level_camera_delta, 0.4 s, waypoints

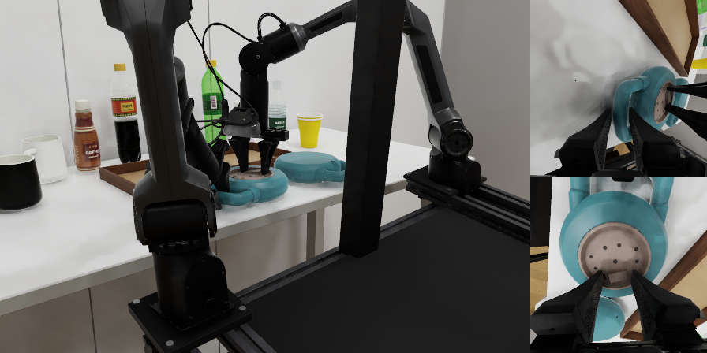R -23 264 1005, 1 100 0, -89 0 45, 41. L -88 292 894, 25 78 58, 41 -63 66, 28. Camera 315, 0 27 96, 100 0 0

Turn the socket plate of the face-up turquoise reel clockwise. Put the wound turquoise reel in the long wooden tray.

R498507501500479502498 L500500500500500500472
